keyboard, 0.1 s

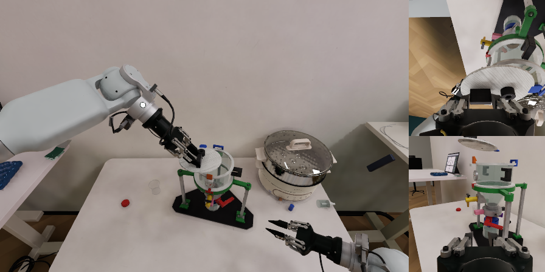R 210 633 290, -83 26 49, 51 0 86, 28. L -22 429 394, 68 70 -21, 11 19 98, 38. Camera 833, -1 65 76, 100 1 0

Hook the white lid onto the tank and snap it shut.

L> d7 f1 w1 e1 x38
